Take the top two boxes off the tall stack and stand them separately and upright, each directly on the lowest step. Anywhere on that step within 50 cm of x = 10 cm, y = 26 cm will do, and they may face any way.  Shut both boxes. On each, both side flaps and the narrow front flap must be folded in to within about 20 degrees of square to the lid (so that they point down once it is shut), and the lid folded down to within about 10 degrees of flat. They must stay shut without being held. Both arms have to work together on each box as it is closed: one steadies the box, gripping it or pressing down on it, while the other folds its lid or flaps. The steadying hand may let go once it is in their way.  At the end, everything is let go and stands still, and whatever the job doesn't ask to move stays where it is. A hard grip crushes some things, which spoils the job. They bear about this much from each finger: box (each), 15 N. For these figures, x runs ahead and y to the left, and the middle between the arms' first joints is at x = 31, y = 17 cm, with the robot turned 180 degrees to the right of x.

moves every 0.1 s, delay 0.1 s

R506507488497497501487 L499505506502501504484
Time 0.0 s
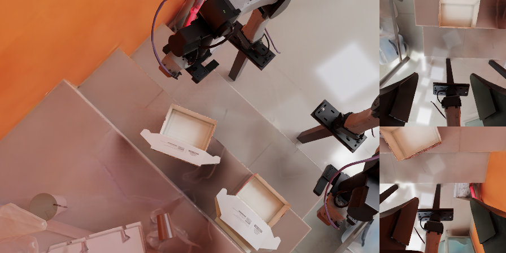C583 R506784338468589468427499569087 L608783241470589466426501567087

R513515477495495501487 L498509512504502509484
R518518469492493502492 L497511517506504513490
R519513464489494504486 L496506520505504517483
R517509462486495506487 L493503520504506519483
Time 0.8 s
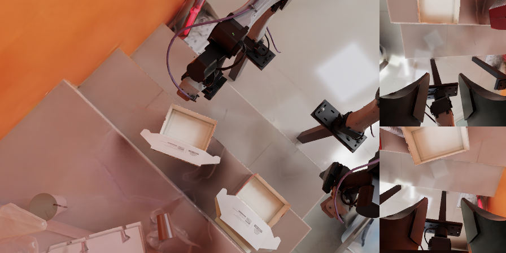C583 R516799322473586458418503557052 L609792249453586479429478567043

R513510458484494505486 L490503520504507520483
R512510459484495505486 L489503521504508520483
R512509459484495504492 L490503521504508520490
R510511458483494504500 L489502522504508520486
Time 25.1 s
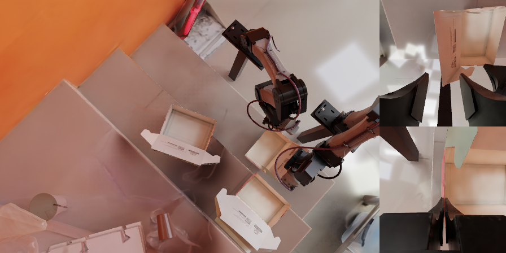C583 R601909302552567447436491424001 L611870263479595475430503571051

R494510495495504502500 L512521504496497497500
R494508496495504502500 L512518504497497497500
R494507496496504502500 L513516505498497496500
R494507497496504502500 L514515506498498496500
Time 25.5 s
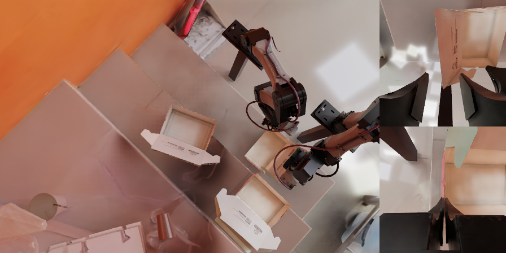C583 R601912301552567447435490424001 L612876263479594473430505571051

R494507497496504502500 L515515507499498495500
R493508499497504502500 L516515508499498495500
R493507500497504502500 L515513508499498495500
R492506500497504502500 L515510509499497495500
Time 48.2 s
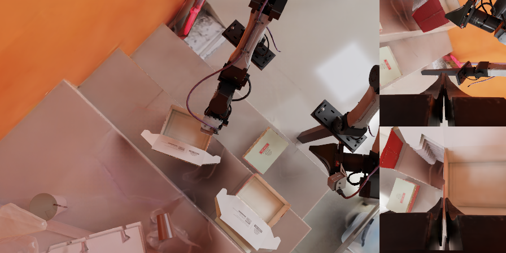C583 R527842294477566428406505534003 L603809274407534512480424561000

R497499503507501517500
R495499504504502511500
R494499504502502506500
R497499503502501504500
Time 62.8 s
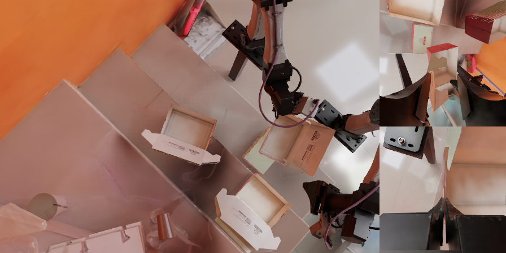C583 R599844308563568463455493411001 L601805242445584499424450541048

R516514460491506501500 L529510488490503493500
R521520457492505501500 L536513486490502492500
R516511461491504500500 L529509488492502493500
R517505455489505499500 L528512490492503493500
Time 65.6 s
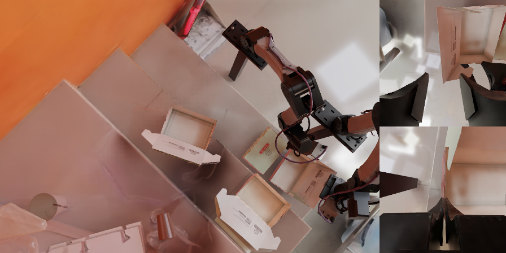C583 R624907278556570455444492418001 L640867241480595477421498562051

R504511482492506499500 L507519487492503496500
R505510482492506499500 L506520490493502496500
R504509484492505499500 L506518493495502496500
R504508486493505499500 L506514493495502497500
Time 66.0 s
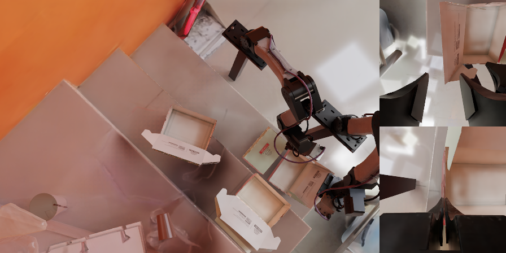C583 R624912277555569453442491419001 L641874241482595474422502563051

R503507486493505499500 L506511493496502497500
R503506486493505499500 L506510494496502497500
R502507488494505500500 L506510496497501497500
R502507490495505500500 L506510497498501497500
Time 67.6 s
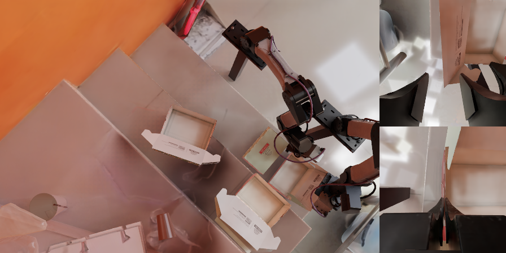C583 R626916273554565446439487422001 L643881240485594471425508565051

R497503502 L500499498
R497503502 L500499498
R497503502 L500499498
R497503502 L499499498
R497503502 L499499498
R497503502 L499499498
R497503502 L499499498
R499502501 L501508497498498500500
R501500500500500500500 L502518497496497499500
L504526497496497498500
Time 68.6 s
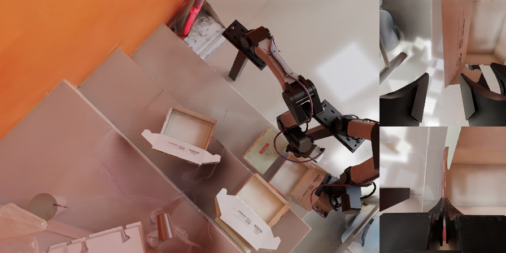C583 R626916273554564446438486422001 L643882239485594470424509565051

L505529499497498498500
L507527497497498498500
L508525494496498498500
L509522492495498497500
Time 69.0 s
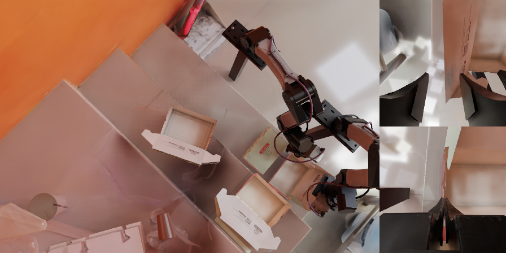C583 R626916273554564446438486422001 L644892239487594469424510564051

L508519490494499497500
L508517488494500497500
L508516487493500497500
L508516488494500496500
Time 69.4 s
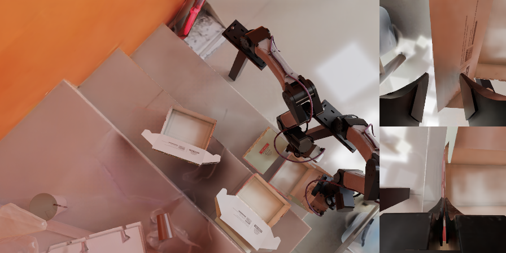C583 R626916273554564446438486423001 L646899238490594467423513563051

L506517491495500496500
L505516492496500497500
L503516494496500498500
L501515498497501499500
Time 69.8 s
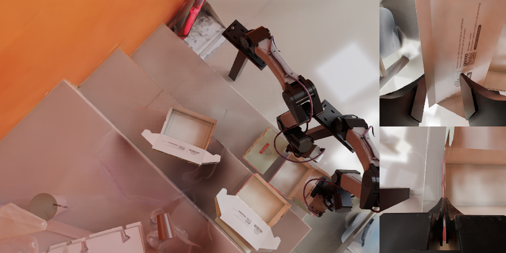C583 R626916273554564446438486423001 L648905236492593464423518562052

L499514501
L497510503
L495507504
L499495501502500502512
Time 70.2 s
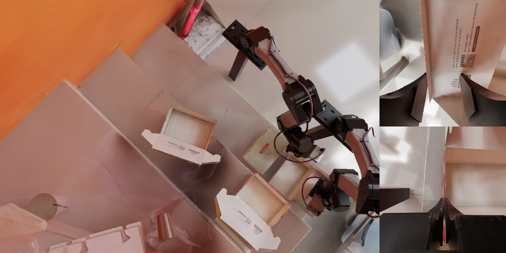C583 R626916273554564446438486423001 L648909235493592462424519562052

L503486499504500505512
L505477498507500508507
L505470497507501510500
L500470501509502512500
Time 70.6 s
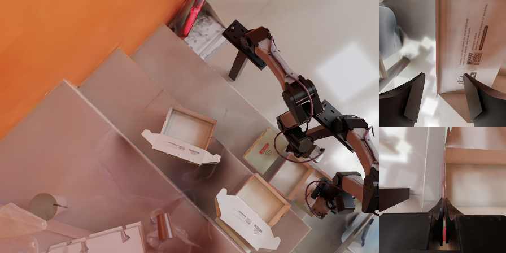C583 R626916273554564446438486423001 L651905232492593463422518560064

L495472510512504513500
L496476513514504514500
L497478513515504514500
L504486506515504516500
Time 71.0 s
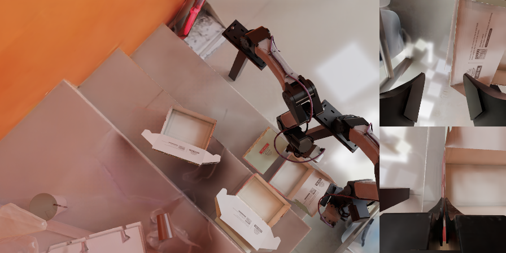C583 R626916273554564446438486423001 L655897228485593467421509560064

L509493501515504517500
L510505500515504519500
L506520507518504520500
L495535519521505522460
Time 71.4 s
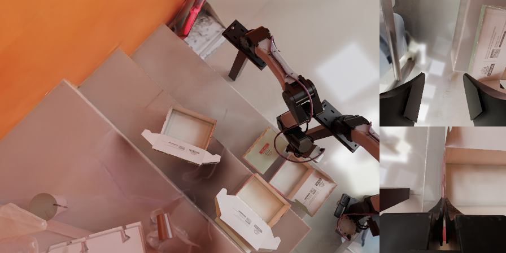C583 R626916273554564446438486423001 L664895219477593472420498560064

L488541523521505523460
L483529523517504520460
L475526527516503521476
L468526530516502522483
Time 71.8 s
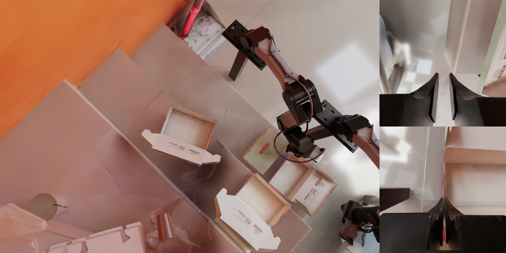C583 R626916273554564446438486423001 L667908219464592486423479561009

L469525529515501521500
L461516538517501523500
L454503544519500524500
L458496537516500521500
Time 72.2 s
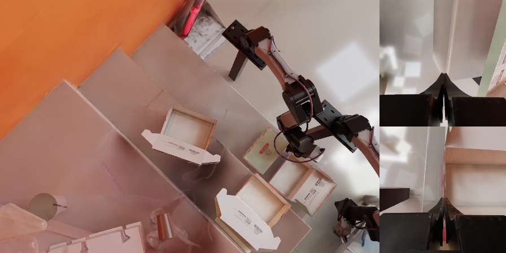C583 R626916273554564446438486423001 L662917223452588496428463559000

L458483537518499523500
L457471538520499525500
L457459536517500522500
L458451537514500518500
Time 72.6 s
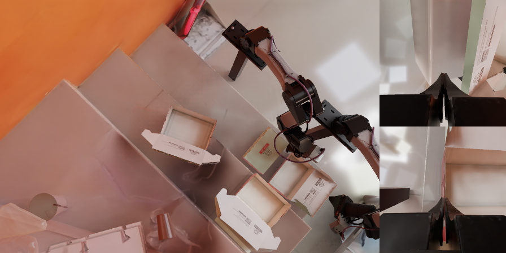C583 R626916273554564446438486423001 L656915229441580504434448555000

L464457533512500513500
L465452529510499512500
L463453527509498512500
L463457529510497512500
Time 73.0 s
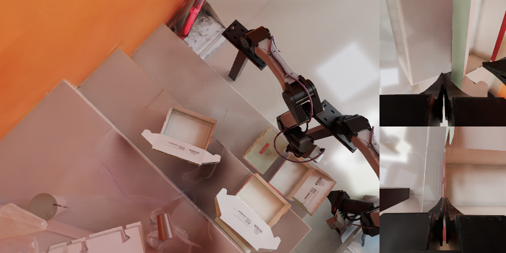C583 R626916273554564445438486423001 L649907235436576510439442553000

L459462532512497513500
L458468532513496513500
L458470534513496514500
L467474525511496511500
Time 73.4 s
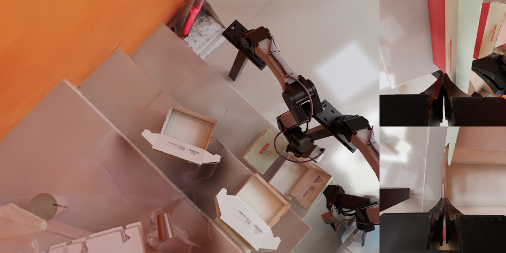C583 R626916273554564445438486423001 L641901242432571514443435551000

L472479518509496510500
L474482515508495510500
L473484517508495510500
L474485519509496510500
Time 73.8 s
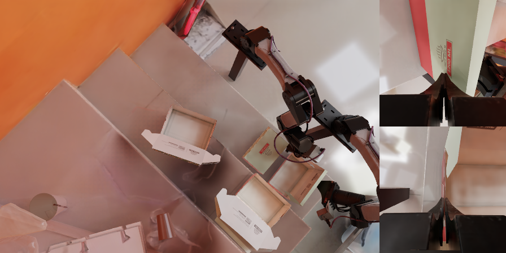C583 R626916273554564445438486423001 L636900246428568517446431548000

L476486518509496510500
L477487518509496509500
L477488520510496509500
L477489522511496509500
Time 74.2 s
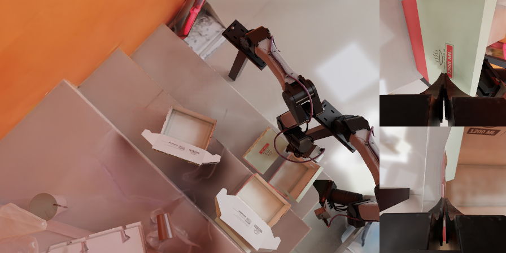C583 R626916273554564445438486423001 L633899247427566517448430549000

L477489523511496509500
L480489523511496509500
L482489523511496508500
L484489521511496508500
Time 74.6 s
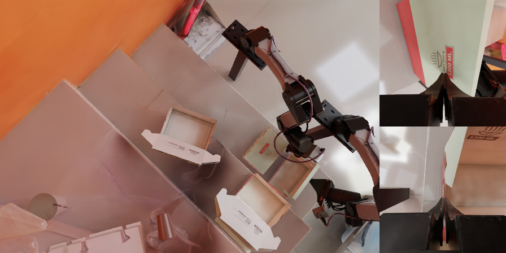C583 R626916273554564445438486423001 L631899247425564517449429548000

L485489520511496507500
L485489520511496507500
L485489520511496507500
L487490518510497506500
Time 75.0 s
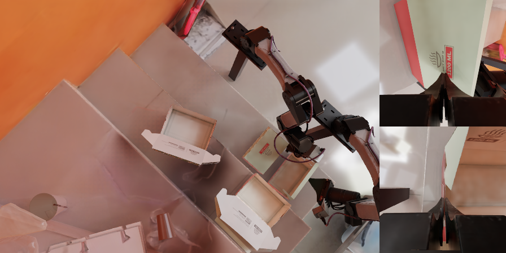C583 R626916273554564445438486423001 L630899248424563517450427547000

L491491514508498504500
L495493509506499503500
L497495506504499502500
L499497503
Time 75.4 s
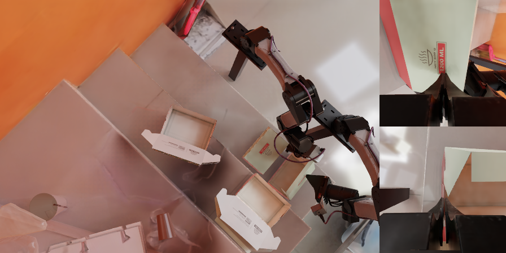C583 R626916273554564445438486423001 L627897252421558519453422541000

hold
hold
hold
hold
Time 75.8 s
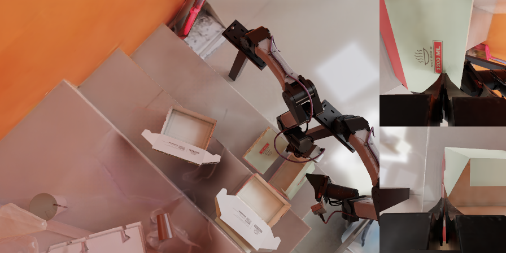C583 R626916273554564445438486423001 L627896253420557520453421539000

L501501499
L501501499
L501501499
L501501499
L501501499
hold
R500500501500500500523
R500500501500500500523
R501499499499500500515
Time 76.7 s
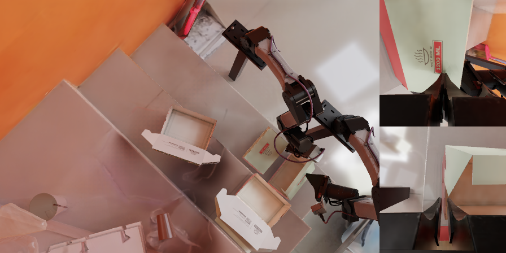C583 R626916274553565446438487423016 L627896253420557520453421539000

R502496496
R502495496
R502495496
R499481496
R497467496
R491454500
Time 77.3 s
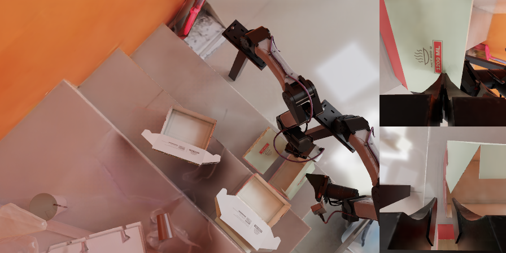C583 R625917275553567447438488422024 L627896253420557520453421539000

R491440497496499498500
R490437495495499497500
R480447497496499497500 L496504503497501496500
R473459504498499498500 L492507507495500494500
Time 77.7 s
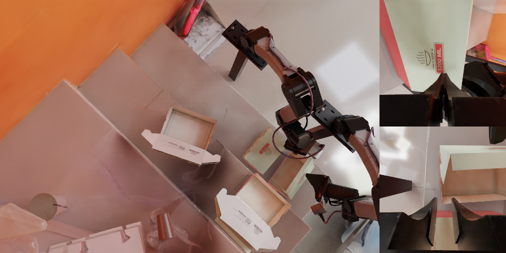C583 R621904277552566446437486423024 L626897253420557520453421539000

R468467510499498498500 L489510508493500492500
R467469510499496498500 L489511504491500490500
R468468508498495497500 L492513491486499489500
R470468505497495497500 L493514485484499488500
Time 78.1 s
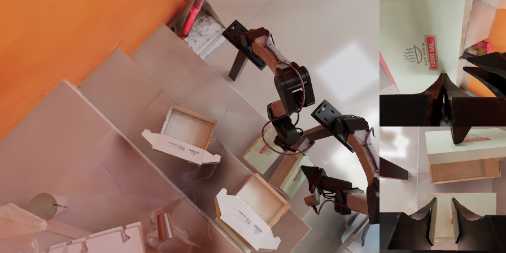C583 R608898281549568445435487425024 L622899261424561522450423539000

R469471507497494497500 L494516484484498488500
R469473510497494497500 L494517484484498488500
R469475512497494497500 L494517482484498489500
R482478508497494497500 L494519481483497488500
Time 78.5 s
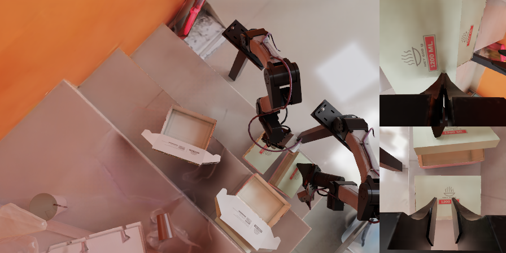C583 R594893283549567444434486426024 L619904264431570518443431545000

R497482503497493496500 L494522481482497487500
R507485501498493496500 L495523482482497487500
R510486502498493496500 L497524483483497488500
R508486501498495497500 L499521483485496490500
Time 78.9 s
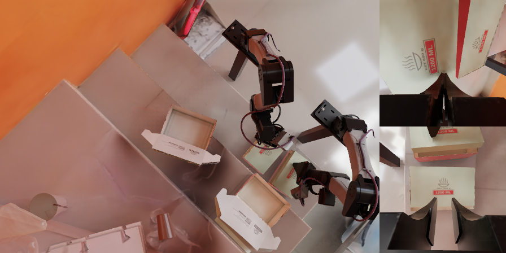C583 R589891284549567444435486425024 L617909264439579511437444553000

R507486500498496497500 L500516482486496491500
R506488500498497498500 L500510482488496493500
R504494501 L500506483489497495500
R502499503 L502489485492497497500
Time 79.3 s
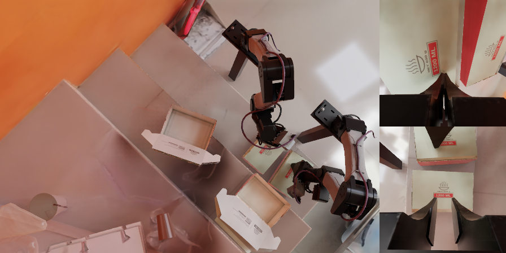C583 R591888283553564444437486424024 L616913263446584505432452556000

R501501503 L503473486493498497500
L503460484493499498500
L508455477493499499500
L515458477495499499500
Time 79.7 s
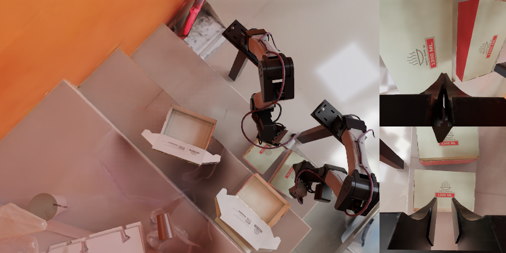C583 R591888284553565445438486423024 L617906261447585501431456557000

L522462482
L527466485
L528468484500503499500
L527471480499504499500
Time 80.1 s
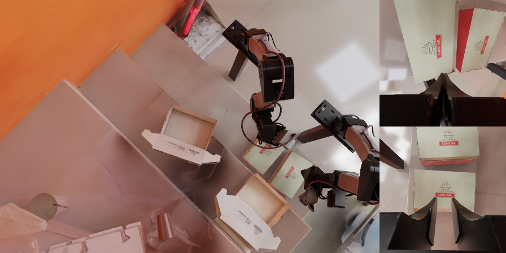C583 R591888284553565445438486423024 L623895255447585498428457554000

L520477483498504500500
L516479487498505500500
L514481490498504500500
L514481485497503500500
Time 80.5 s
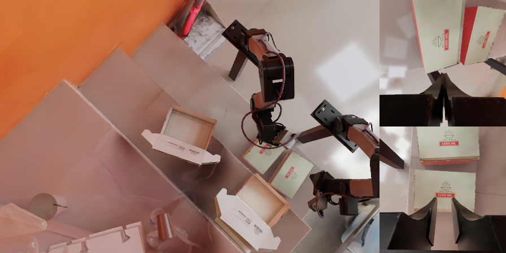C583 R591888284553565445438486423024 L629889252448585501428456554000

L514482482495503500500
L512484482495503500500
L510485485495503500500
L509486485494502499500
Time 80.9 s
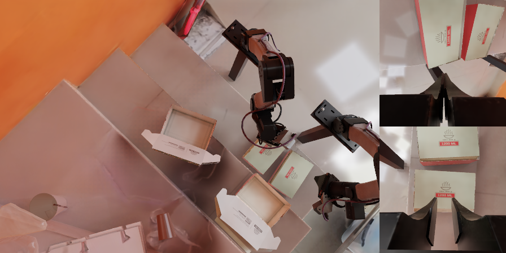C583 R591888284553564445438486423024 L632886250447585502429455554000

L509486484494502499500
L509486483494502499500
L510487481494501499500
L508489484493501499500
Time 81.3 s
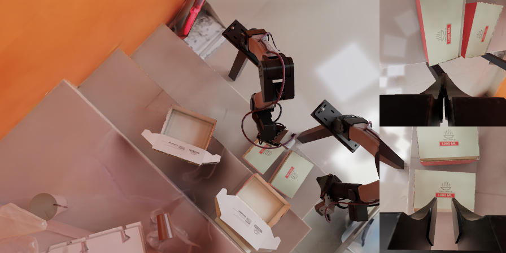C583 R591888284553564445438486423024 L634884249447585503430454554000

L506490486493501499500
L505491487493501499500
L505492487494501499500
L505492488494501499500
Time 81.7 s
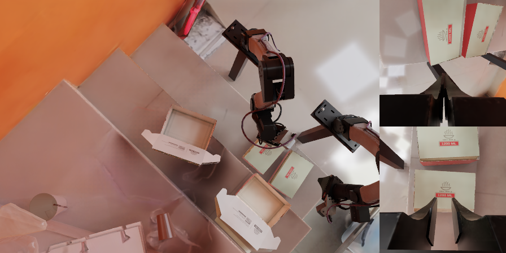C583 R591888284553564445438486423024 L635884248447585503430454554000

L504492487494501499500
L504494487494501499500
L503496491496501499500
L502499495
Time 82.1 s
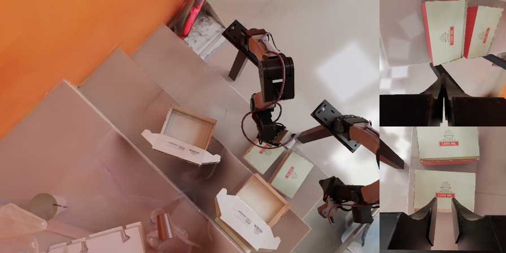C583 R591888284553564445438486423024 L635882246447585500430457557000

hold
hold
hold
hold
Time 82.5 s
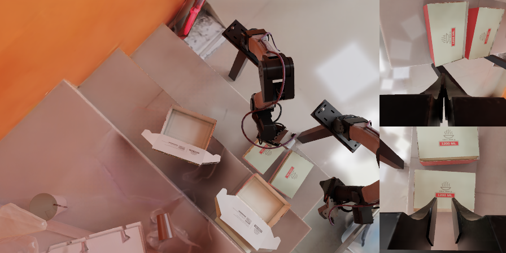C583 R591888284553565445438486423024 L636882245447585499430457557000

hold
hold
hold
hold
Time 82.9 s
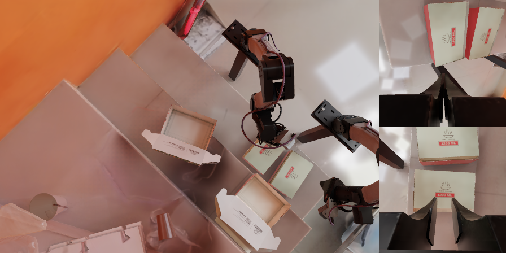C583 R591888284553565445438486423024 L636882245447585499430458558000

hold
hold
hold
hold
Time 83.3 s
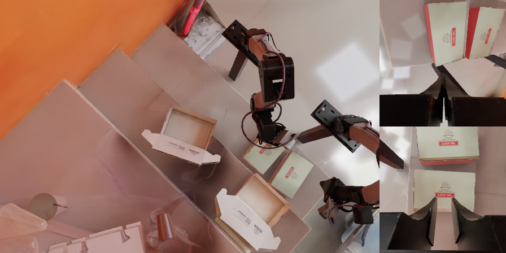C583 R591888284553565445438486423024 L636882245448585499430458558000

hold
hold
hold
hold
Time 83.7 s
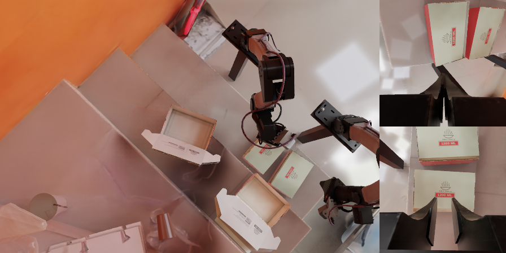C583 R591888284553565445438486423024 L636882245448585499430458558000

done
